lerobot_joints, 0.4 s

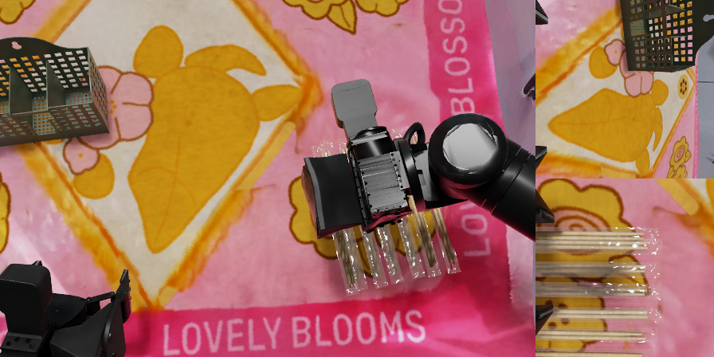R joints -67 -40 82 -92 -149 48 -79, 435 -138 50, 8 -5 -100, 18 -98 6, 74. L joints 25 11 14 -160 32 83 8, 354 229 93, 78 -13 -61, -13 -99 3, 105. Camera 206 -1 952, 29 -1 -96, -3 -100 0
{"right_j1.pos": -66.7, "right_j2.pos": -40.0, "right_j3.pos": 81.9, "right_j4.pos": -91.9, "right_j5.pos": -149.5, "right_j6.pos": 47.6, "right_j7.pos": -78.7, "right_grip.pos": 70, "left_j1.pos": 25.4, "left_j2.pos": 11.1, "left_j3.pos": 14.3, "left_j4.pos": -159.7, "left_j5.pos": 31.8, "left_j6.pos": 83.3, "left_j7.pos": 7.9, "left_grip.pos": 100}

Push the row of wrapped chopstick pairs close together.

{"right_j1.pos": -71.6, "right_j2.pos": -38.8, "right_j3.pos": 87.2, "right_j4.pos": -87.4, "right_j5.pos": -153.7, "right_j6.pos": 49.6, "right_j7.pos": -78.5, "right_grip.pos": 95, "left_j1.pos": 25.4, "left_j2.pos": 11.1, "left_j3.pos": 14.3, "left_j4.pos": -159.7, "left_j5.pos": 31.8, "left_j6.pos": 83.3, "left_j7.pos": 7.9, "left_grip.pos": 100}
